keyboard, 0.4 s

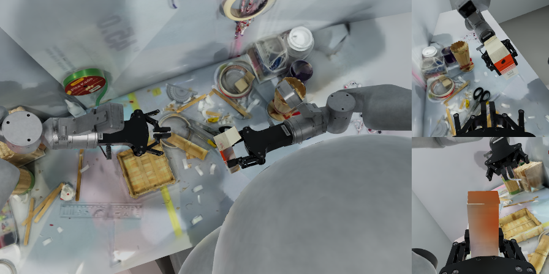R 53 736 143, -94 -3 -35, -33 40 85, 38. L -84 690 177, 89 43 12, 11 5 -99, 5. Camera 905, 0 97 24, 100 0 0

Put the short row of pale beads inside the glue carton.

R> x38 L> d45 r37 s18 k13 q12 l23 x5
